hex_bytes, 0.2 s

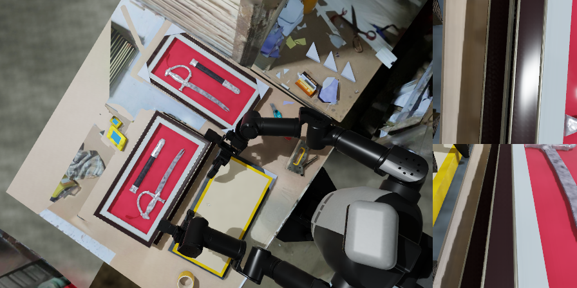R -12 1285 -77, -48 67 -56, 29 73 62, 92. L -141 1324 -321, -17 98 10, 46 -1 89, 92. Camera 1343, 2 100 4, 100 -2 0

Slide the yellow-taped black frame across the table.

68E82277B7EE85E8550006FE8547B97EE804882000
